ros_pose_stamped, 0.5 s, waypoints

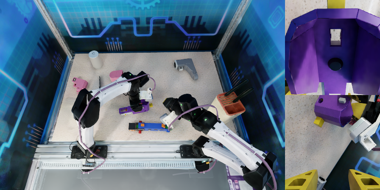R 208 -127 190, 60 52 -61, 28 57 77, 35. L 256 37 95, -6 -10 -99, -98 -18 7, 62. Camera -164 -8 951, 49 1 -87, 0 -100 -2
right_pose: {position: {x: 0.2076, y: -0.1266, z: 0.1896}, orientation: {x: 0.267, y: 0.856, z: 0.377, w: 0.234}}
right_gripper: {position: 0.0351}
left_pose: {position: {x: 0.2563, y: 0.0372, z: 0.0953}, orientation: {x: 0.768, y: -0.638, z: 0.011, w: 0.058}}
left_gripper: {position: 0.0620}

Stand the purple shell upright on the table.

right_pose: {position: {x: 0.2083, y: -0.1262, z: 0.1898}, orientation: {x: 0.266, y: 0.857, z: 0.376, w: 0.233}}
right_gripper: {position: 0.0364}
left_pose: {position: {x: 0.2569, y: 0.0488, z: 0.0728}, orientation: {x: 0.737, y: -0.676, z: 0.006, w: -0.002}}
left_gripper: {position: 0.0481}
